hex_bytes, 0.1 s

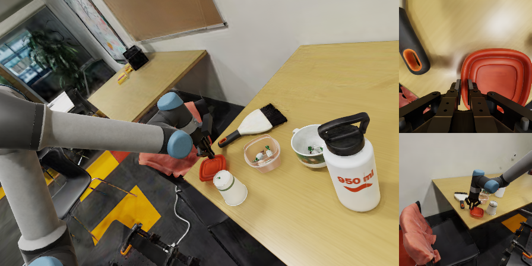R -307 599 648, -1 100 0, -12 0 -99, 9. Camera 655, -34 56 76, 86 51 0

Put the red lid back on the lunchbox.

800800800800800800FFB
